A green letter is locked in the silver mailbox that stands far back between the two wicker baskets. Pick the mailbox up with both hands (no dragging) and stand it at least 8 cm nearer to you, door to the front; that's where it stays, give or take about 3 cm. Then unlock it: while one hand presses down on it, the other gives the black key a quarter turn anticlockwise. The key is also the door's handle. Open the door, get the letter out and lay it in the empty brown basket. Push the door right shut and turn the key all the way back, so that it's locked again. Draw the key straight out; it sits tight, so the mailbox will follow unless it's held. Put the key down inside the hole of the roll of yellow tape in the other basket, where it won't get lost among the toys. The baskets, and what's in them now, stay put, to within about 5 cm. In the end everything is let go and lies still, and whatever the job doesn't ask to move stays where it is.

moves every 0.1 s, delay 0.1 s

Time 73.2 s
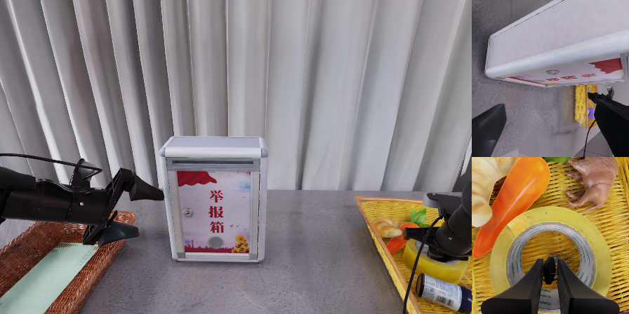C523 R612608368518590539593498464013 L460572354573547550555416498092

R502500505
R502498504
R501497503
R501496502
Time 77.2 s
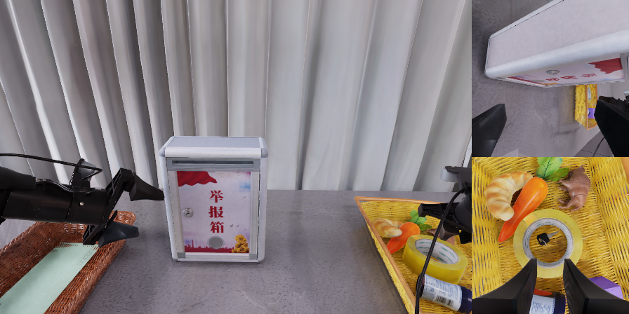C523 R610588362519589542593498463026 L460572354573547550555416498092

hold
hold
hold
hold
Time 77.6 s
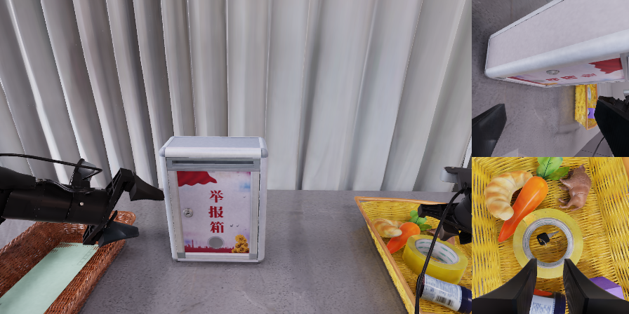C523 R610588362518589542593498463026 L460572354573547550555416498092

hold
hold
hold
hold
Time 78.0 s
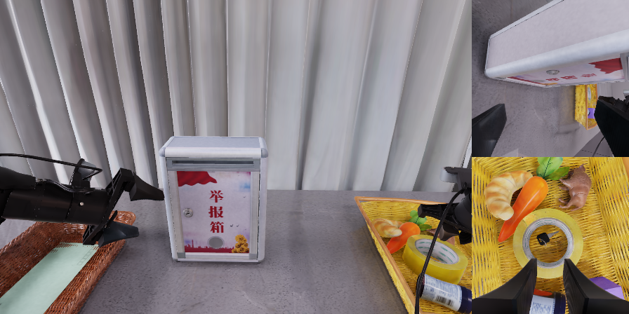C523 R610588362518589542593498463026 L460572354573547550555416498092

hold
hold
hold
hold
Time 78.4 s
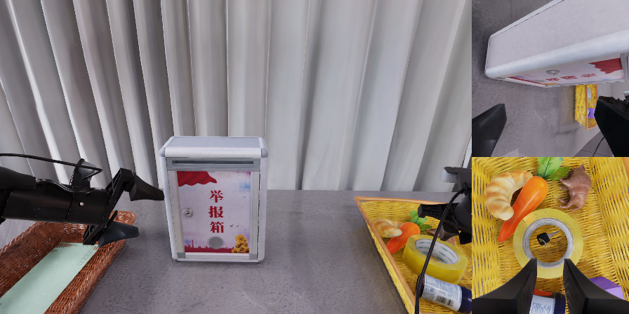C523 R610588362518589542593498463026 L460572354573547550555416498092

done
